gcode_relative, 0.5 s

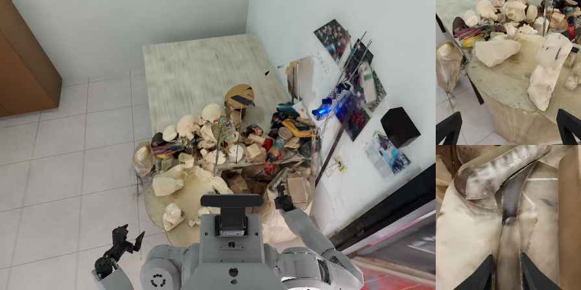R 511 -342 -95, 63 -4 -78, 13 -98 15, 26. L 214 434 235, 84 -33 -43, -37 -93 -1, 89. Camera -142 28 1487, 56 2 -83, 1 -100 -1

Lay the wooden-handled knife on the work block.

T1 G91 G1 X0.4 Y2.0 Z21.7 A0.1 B-0.1 C0.0 S0.0
T2 G91 G1 X0.0 Y0.0 Z0.0 A0.0 B0.0 C0.0 S89.4
